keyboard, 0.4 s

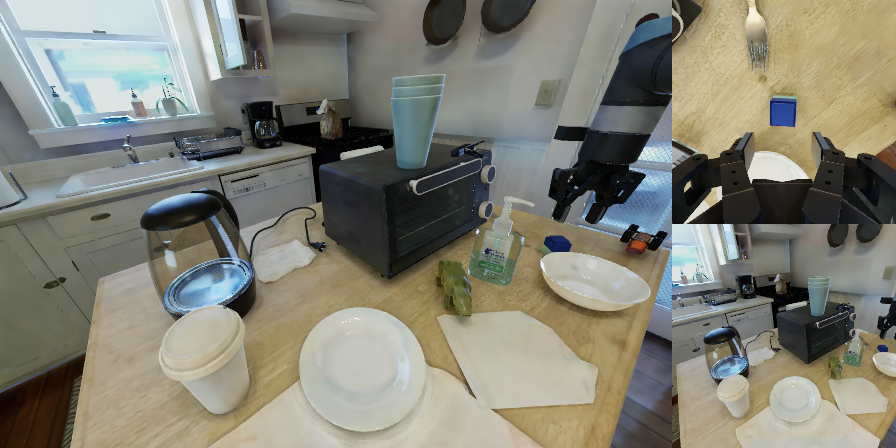R 458 246 443, -7 100 -1, 99 7 -10, 51. Camera 351, -3 47 88, 100 7 0

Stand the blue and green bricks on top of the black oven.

> z3
